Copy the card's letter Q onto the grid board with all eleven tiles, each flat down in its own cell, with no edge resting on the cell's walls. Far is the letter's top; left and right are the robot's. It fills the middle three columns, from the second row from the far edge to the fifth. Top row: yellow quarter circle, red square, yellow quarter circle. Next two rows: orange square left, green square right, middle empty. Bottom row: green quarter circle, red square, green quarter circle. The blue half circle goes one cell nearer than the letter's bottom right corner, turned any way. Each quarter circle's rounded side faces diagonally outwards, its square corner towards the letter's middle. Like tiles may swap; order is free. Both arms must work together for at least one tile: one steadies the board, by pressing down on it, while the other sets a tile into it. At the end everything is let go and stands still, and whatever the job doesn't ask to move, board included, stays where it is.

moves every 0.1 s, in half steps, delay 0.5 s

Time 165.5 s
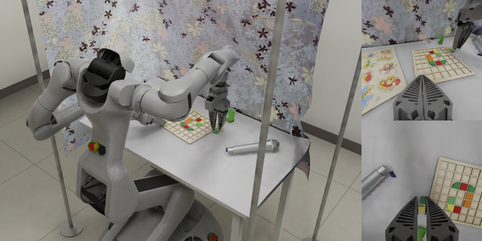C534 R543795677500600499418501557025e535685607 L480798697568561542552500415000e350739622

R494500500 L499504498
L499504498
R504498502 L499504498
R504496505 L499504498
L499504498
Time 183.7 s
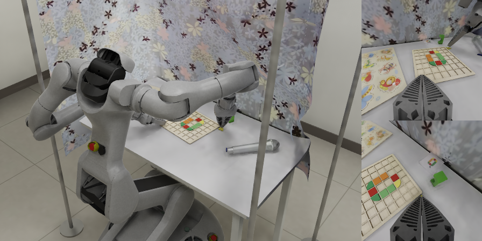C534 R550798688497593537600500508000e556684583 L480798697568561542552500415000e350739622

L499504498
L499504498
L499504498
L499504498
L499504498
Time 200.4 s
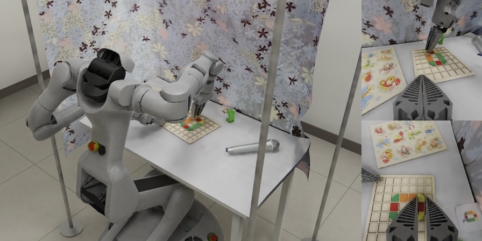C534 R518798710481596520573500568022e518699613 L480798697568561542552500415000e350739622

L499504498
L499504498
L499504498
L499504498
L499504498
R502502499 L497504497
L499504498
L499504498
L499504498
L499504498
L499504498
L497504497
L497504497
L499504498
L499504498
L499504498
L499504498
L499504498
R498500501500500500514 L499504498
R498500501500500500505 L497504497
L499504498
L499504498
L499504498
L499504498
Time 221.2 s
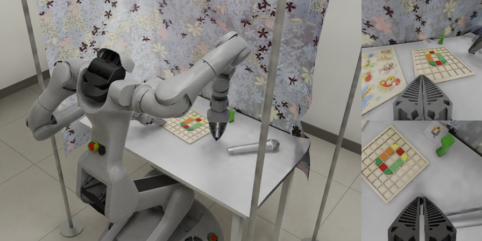C534 R537794663501599515600500500010e549657590 L480798697568561542552500415000e350739622

R439506530499486498500 L499504498
R442508528499486498500 L499504498
R450510524497488500500 L499504498
R459508519497490500500 L499504498
R468508514499492498500 L499504498
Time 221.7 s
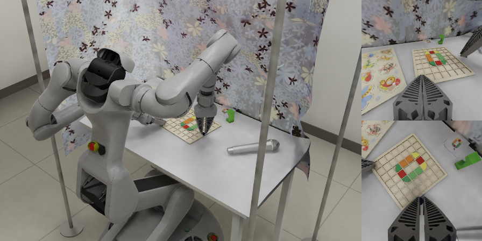C534 R523794672498599514599500511010e542659598 L480798697568561542552500415000e350739622

R475508511 L497504497
R481508508 L497504497
R485508504500498500500 L499504498
R487506503 L499504498
R488504505 L499504498
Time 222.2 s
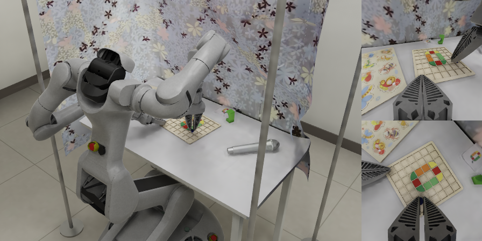C534 R510796679497599514598500520010e535663605 L480798697568561542552500415000e350739622

R490504506499498498500 L499504498
R493504504 L499504498
R494506500 L499504498
R494508500 L499504498
R496506498e506518500 L497504497
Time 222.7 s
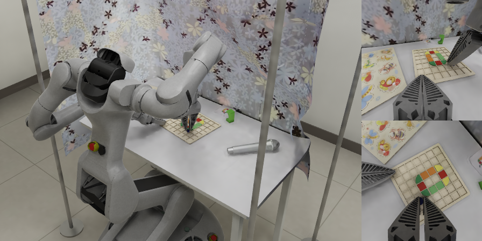C534 R507797681497599514598500522010e533665608 L480798697568561542552500415000e350739622

R497504497e506514498 L497504497
R508504494 L499504498
R507502496 L499504498
R507502496 L499504498
R507502496 L499504498
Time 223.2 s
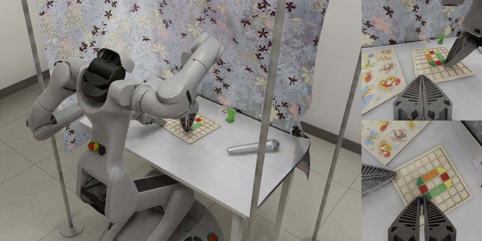C534 R505798682497599514597500523010e531666609 L480798697568561542552500415000e350739622

R505502496 L497504497
R503500497 L499504498
L499504498
L499504498
L499504498
L499504498
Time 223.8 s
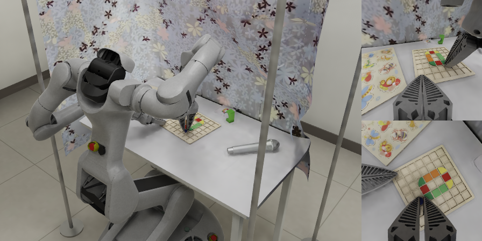C534 R505799682497599514597500523010e532668609 L480798697568561542552500415000e350739622

L497504497
R502500499 L497504497
R503500497 L499504498
L499504498
L499504498
L499504498
L499504498
L497504497
L497504497
L499504498
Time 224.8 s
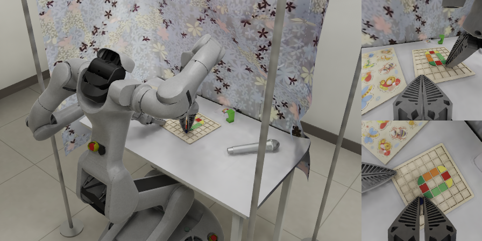C534 R506799681497599513597499522010e532668609 L480798697568561542552500415000e350739622

L499504498
L499504498
L499504498
L499504498
L497504497
R498500501500500500514 L499504498
L499504498
L499504498
R500500500500500500495 L499504498
R500500500500500500495 L499504498
R500500500500500500495 L497504497
L499504498
L499504498
L499504498
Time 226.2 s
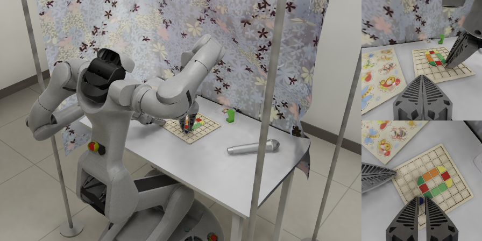C534 R506799681497599513597499523019e532668608 L480798697568561542552500415000e350739622

L499504498
L499504498
R502490499 L499504498
R503482500 L499504498
R513468494500498500523 L503496500
R521458488498494501523 L507488502
R537456482500486500514 L504478499
R540462482500482500500 L502470499
R537470482500484500500 L500470503
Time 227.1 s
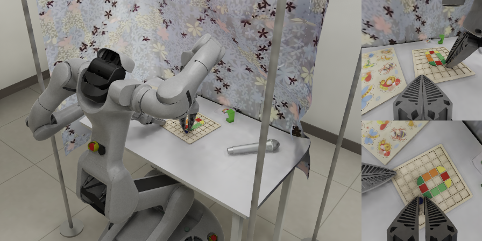C534 R507797682498599514597499523017e533666608 L480798697568561542552500415000e350739622

R524484488500492500500 L501480502
R519490489498494501500 L496480498502500499540
R521490490500492500500 L492476496502498499540
R522490492500492500500 L489478491499500498528
R515492493500492500500 L491482492499500498505
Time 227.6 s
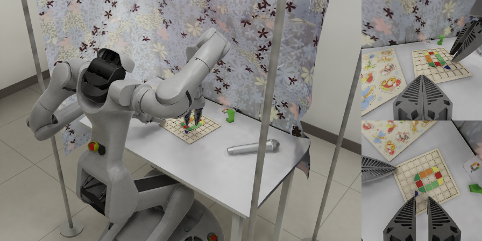C534 R514788678496599513594500534038e537659603 L480795696567562541552500415000e350740622

R510496497 L496490493
R506496498 L496492493
R506498498 L495492494
R507498496500498500500 L494492492
R507498496 L495492491
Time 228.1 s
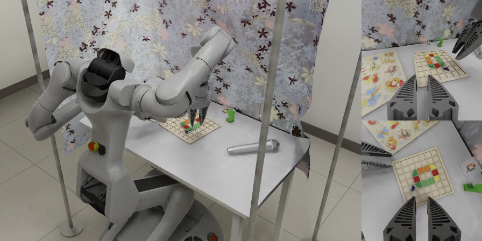C534 R519786676495599512592500540038e539657601 L478791696567561542552501415038e349739621

R506496498 L495490491
R504498499 L496492493
L499496496
L503496497
L504494499
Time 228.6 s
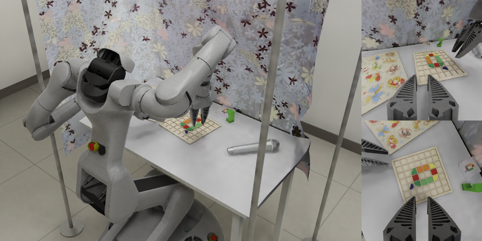C534 R520786675495599512591500541038e540656600 L476790695567561542553501415038e347738620

L503494497
L503494500
hold
hold
hold
hold
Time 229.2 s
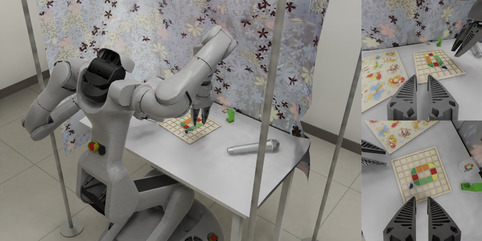C534 R520786675495599512591500541038e540656599 L475789694567562541552500415038e347737619

hold
hold
hold
hold
hold
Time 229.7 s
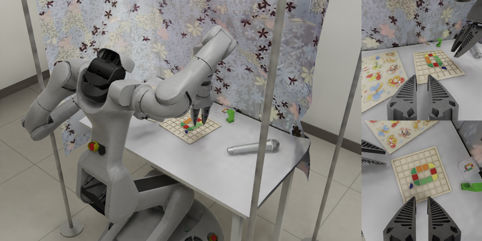C534 R520786675495599512591500541038e540656599 L475789694567561541552500415038e347737619

hold
hold
hold
hold
hold
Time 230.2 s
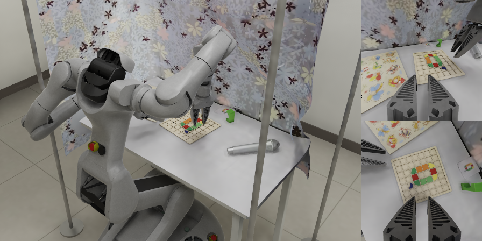C534 R520786675495599512591500541038e540656599 L475789694567561541552500415038e347737619

done
